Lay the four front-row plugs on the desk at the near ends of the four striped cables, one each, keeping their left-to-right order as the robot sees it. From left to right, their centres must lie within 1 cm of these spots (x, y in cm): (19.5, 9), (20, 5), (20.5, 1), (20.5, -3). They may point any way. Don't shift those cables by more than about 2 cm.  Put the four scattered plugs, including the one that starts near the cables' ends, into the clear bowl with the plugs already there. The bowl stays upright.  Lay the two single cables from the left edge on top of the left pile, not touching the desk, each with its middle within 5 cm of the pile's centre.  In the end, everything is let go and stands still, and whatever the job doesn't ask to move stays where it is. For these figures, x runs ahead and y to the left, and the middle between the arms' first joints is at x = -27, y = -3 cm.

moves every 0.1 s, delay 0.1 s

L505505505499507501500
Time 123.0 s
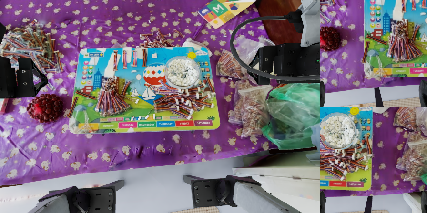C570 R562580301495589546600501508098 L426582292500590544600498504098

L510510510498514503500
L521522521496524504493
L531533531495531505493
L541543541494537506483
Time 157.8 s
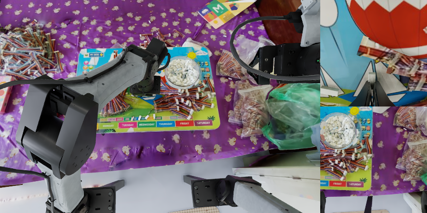C570 R562580301495589546600501508098 L489651317501599510600500497005

L505501503500501499507
L505501503
L504501502
L504501502
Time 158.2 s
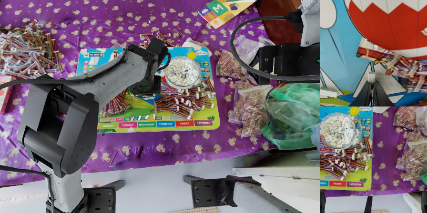C570 R562580301495589546600501508098 L490651317501599510600500497005

L504501502
L504500502
L504501502
L504501501
L503501501
L503501501
L503501501
L503501501
L503501501
L503500501
L503501501
L502500500
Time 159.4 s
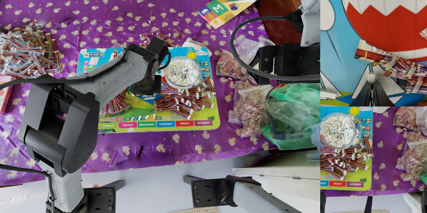C570 R562580301495589546600501508098 L490651317501599510600499497005

L502501500
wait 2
L501492501501501499500
L501484500501502499500
L502464501505509500500
L503445502509517500500
L517432511514526500500
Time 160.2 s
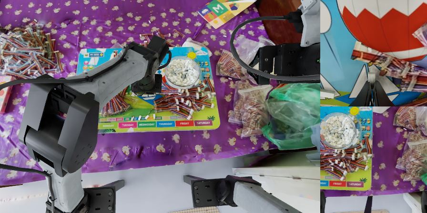C570 R562580301495589546600501508098 L491650318503599511600498494005

L531423519518533500500
L546438529521539500500
L551459531521542502500
L545486528519541505500
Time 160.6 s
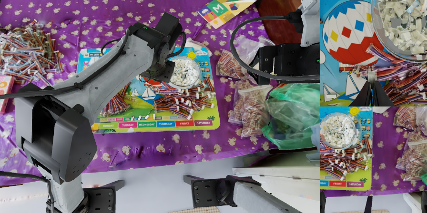C570 R562580301495589546600501508098 L503631325512596525593498463005

L541502529518540506500
L534506526517536504500
L532499526518533501500
L525495521515524499500
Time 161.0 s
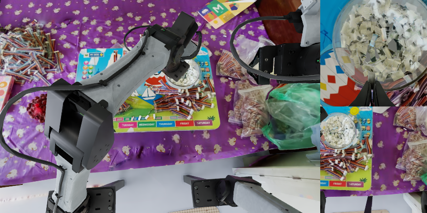C570 R562580301495589546600501508098 L515635332519593531573508432005

L519495516512516498500
L513493511509510498500
L509492507507506498500
L506492504505504498500
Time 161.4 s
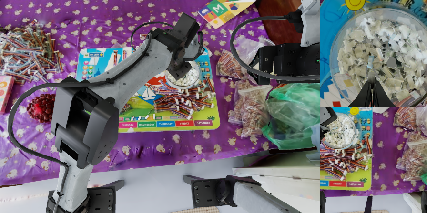C570 R562580301495589546600501508098 L519636337524590536562514423005

L505493502503503499500
L504495500502502499500
L503495500
L503495500
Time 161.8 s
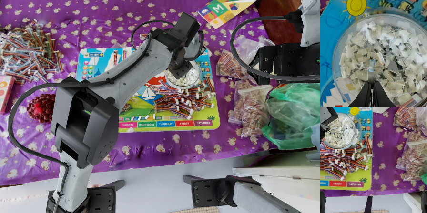C570 R562580301495589546600501508098 L520635337525589537561515422005

L503495500
L503495500
L503495500
L503495500
L502495500
L502495500
L501495500
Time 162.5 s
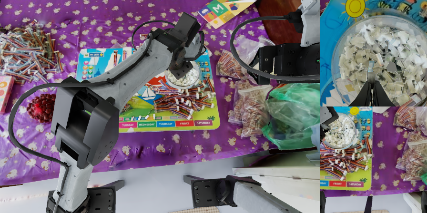C570 R562580301495589546600501508098 L520635337526589537560515422005

L501496500
L501495500
L501495500
L501496499
L501496499
L501496499
L500496499
L500496499
L500496499
L500495500
L500495500
L500500499
L499506499
L499510498
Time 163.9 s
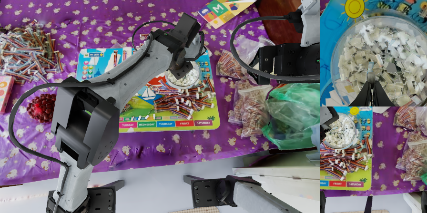C570 R562580301495589546600501508098 L520636337526589537560515421005

L499509498
L501504501
L502500502503500498500
L502494503503500498514
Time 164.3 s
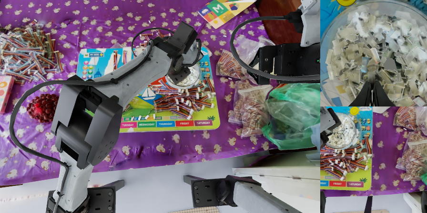C570 R562580301495589546600501508098 L519642336525590536560515421005

L501493502502500499509
L501491501
L501490501
L501482501
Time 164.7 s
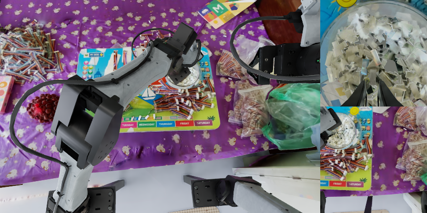C570 R562580301495589546600501508098 L519642336525590537560515421015

L501473501
L491459496501506502500
L481448491500512504500
L458454478497520509506
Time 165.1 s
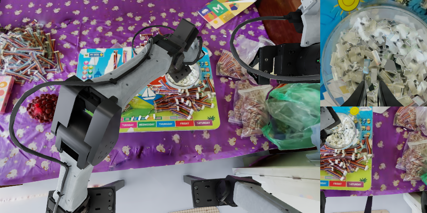C570 R562580301495589546600501508098 L519639336525590535557515419015

L438460471496525511506
L423471465495530514507
L420485459492535517500
L430499459491539518506
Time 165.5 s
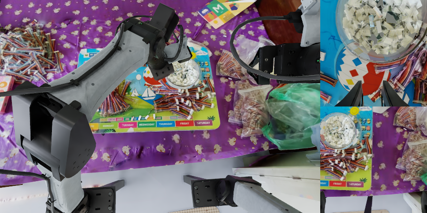C570 R562580301495589546600501508098 L502629330522594526536517408022

L439508459490541518500
L453519465490540517500
L464525471491538516500
L477525481493533514500
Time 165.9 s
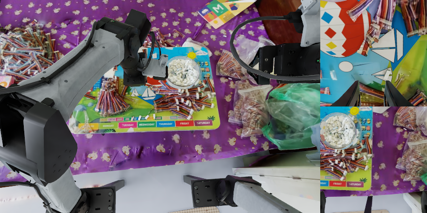C570 R562580301495589546600501508098 L485634321513599510499510401027

L484528488494528513500
L488527492495519510500
L490525493495511507500
L492515494497506505500
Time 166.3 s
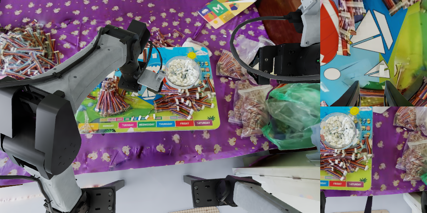C570 R562580301495589546600501508098 L481642319506600504473506404027

L494507496498503503500
L494503495498501503500
L494503494497500503500
L494503493497500503500
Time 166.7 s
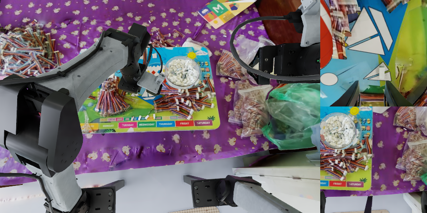C570 R562580301495589546600501508098 L481643319505600504469506405027

L494503493497500503500
L494503493497500503500
L493503493497500503500
L493503493497500503500
L494503493497500503500
L495502493497500502500
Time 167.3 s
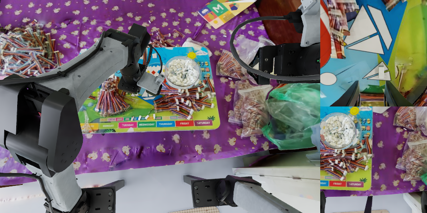C570 R562580301495589546600501508098 L480644319504600504469505405027

L495502494497500502500
L495502494497500502500
L496501494497500502500
L496501494497500502500
L496501494497500502500
L496501494497500502500
L496501494497500502500
L496501495497499502500
L497501496
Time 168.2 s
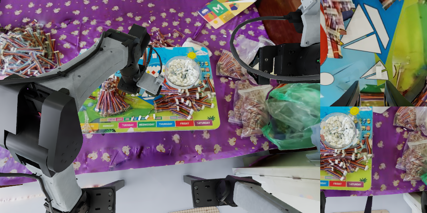C570 R562580301495589546600501508098 L480644318503600503469504405027

L498501498
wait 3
L498504500
L496508500
L497511500
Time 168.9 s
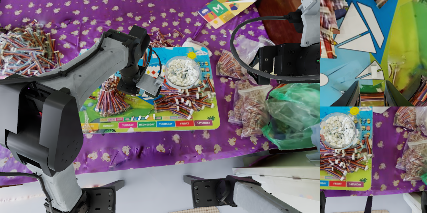C570 R562580301495589546600501508098 L479645317502600501469502405027

L498514500
L498514502
L499513503
L499512503
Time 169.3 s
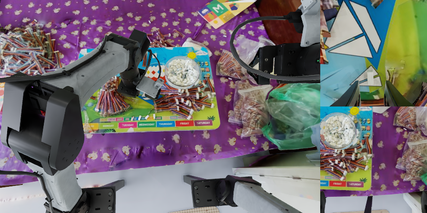C570 R562580301495589546600501508098 L479648316501600500469501405027

L499511503
L499510503
L498510502
L498509502501500499495
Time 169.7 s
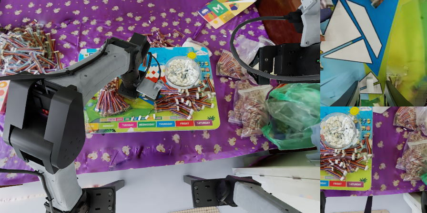C570 R562580301495589546600501508098 L479651316501600500469501405027

L498509501501500499495
L498507502501500499494
L498507502502500499494
L498507502501500499494
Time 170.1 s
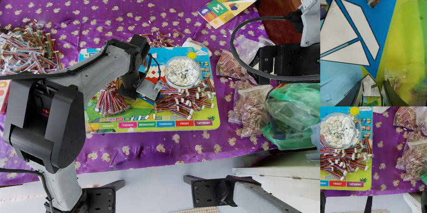C570 R562580301495589546600501508098 L479651316501600500469500405020

L498507502501500499494
L499507503501500499494
L499507503501500499494
L499507503501500499495
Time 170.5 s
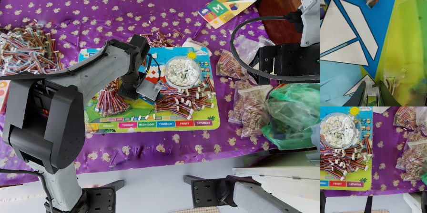C570 R562580301495589546600501508098 L479651315501600500469500405012

L499507503501500499495
L499507503501500499495
L499507503501500499495
L499507503501500499495
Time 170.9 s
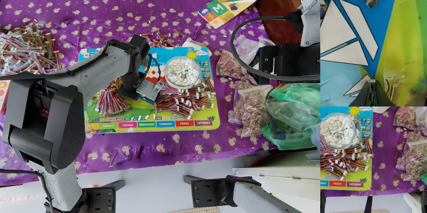C570 R562580301495589546600501508098 L479651315501600500469500405005

L499507503501500499495
L499507503501500499507
L499498503
L498488503
L500467503503494496500
L501445504505489493500
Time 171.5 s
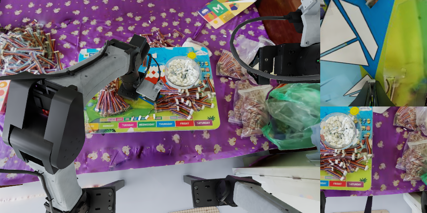C570 R562580301495589546600501508098 L479651315501600500469500405006

L520429511507482489500
L540418516510477485500
L562435522510473482500
L575458519508470481500
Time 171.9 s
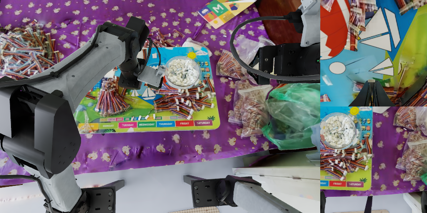C570 R562580301495589546600501508098 L484637322508599509484510402006

L579478518506468480500
L577492522505465480500
L569495526505465480500
L564490530508466480500
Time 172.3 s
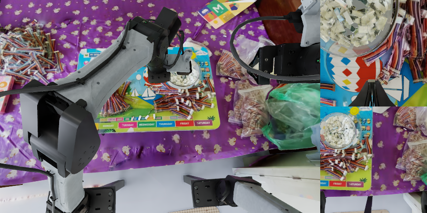C570 R562580301495589546600501508098 L507633326519596519512517402006

L553487529510469481500
L545489527510472483500
L531493522508480487500
L521498519506487491500
